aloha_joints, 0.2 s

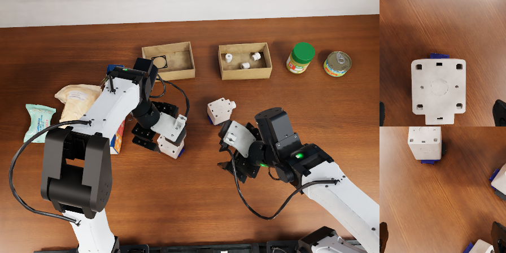R joints 25 72 40 -25 -22 -29, 250 -63 127, 30 55 -78, 87 -49 -1, 85. L joints -16 113 82 -65 21 106, 310 104 87, -20 -32 -92, -86 50 1, 87. Camera 19 37 900, 36 0 -93, -3 -100 -1
[-0.275, 1.973, 1.424, -1.140, 0.363, 1.856, 0.90, 0.436, 1.256, 0.691, -0.429, -0.382, -0.509, 0.88]

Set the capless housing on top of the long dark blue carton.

[-0.290, 1.998, 1.366, -1.056, 0.364, 1.823, 0.90, 0.436, 1.256, 0.691, -0.429, -0.382, -0.509, 0.88]
